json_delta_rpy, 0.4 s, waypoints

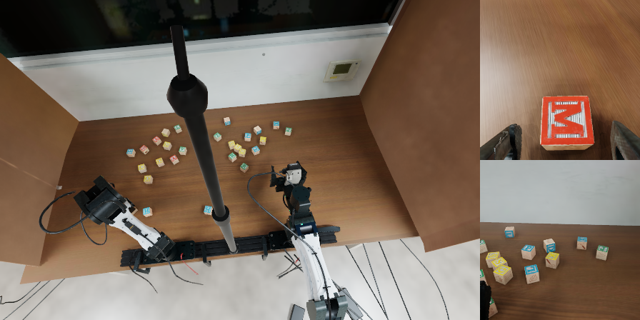R 244 -238 191, 99 5 -9, 5 -100 -1, 96. L 235 564 23, 25 78 -57, 95 -31 0, 54. Camera -182 -36 1009, 51 -3 -86, -10 -99 -3

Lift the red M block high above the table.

{"right": {"position": {"x": 0.0, "y": 0.0, "z": 0.1}}, "left": {"position": {"x": -0.5, "y": -2.2, "z": -1.3}, "rotation": {"roll": -0.3, "pitch": 0.3, "yaw": -0.4}}}
